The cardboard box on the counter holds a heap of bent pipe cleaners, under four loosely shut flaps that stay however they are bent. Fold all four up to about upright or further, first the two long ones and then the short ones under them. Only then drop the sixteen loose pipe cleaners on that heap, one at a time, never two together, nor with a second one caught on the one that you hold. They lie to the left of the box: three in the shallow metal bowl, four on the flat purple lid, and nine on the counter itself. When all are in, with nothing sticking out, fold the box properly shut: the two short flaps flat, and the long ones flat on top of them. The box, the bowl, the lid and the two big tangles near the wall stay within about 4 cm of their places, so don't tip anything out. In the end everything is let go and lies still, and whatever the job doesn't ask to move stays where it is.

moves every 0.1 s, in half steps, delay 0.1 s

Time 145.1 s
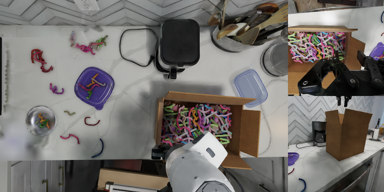C588 R524654217503600502400503507047e515613100

R415496461496508507500
R403506456496510507500
R420508461496508507500
R420518458496508507500
R420528458496508507500
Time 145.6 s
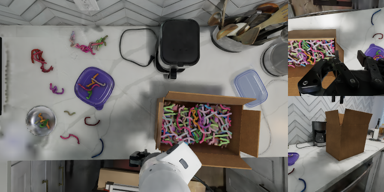C588 R510654212503600501401503511047e513614095

R412538458497508506500
R428532468499508507500
R429540469500508506500
R429546472501508507500
R422556471501510507500
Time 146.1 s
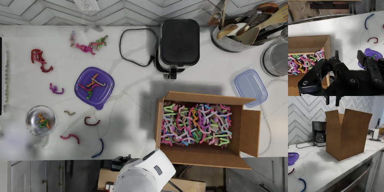C588 R499659207503600500401503514047e512615091

R435546475500508506500
R436550474499508507500
R435554475500508508500
R430564474500510508500
R442552476501508507500
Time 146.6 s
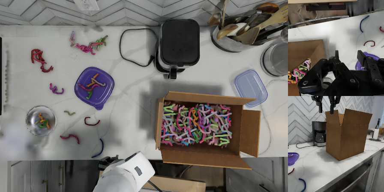C588 R488669204503600500401503517047e511616087

R442556476500508506500
R442558476500508506500
R436568476499510507500
R446554478499508507500
R448558479500508508500
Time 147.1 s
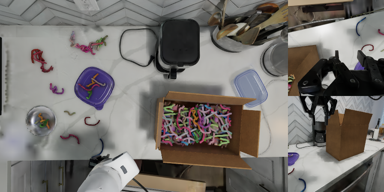C588 R478683201504600500402503521047e510617085

R446562481500510508500
R442572479500510508500
R450558479500508506500
R452562481499508507500
R450566482499508507500
